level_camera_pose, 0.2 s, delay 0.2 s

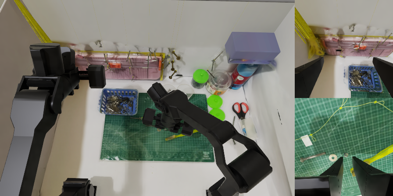R 77 756 227, 0 100 -1, 96 -1 -27, 15. L -209 500 334, 0 64 77, 100 0 -1, 86. Camera 790, 0 90 43, 100 0 0
R519689307500600499596499473015 L448625334500564577600500499086

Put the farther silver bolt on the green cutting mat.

R540685310513599495595486471015 L448625334501564577600500499086
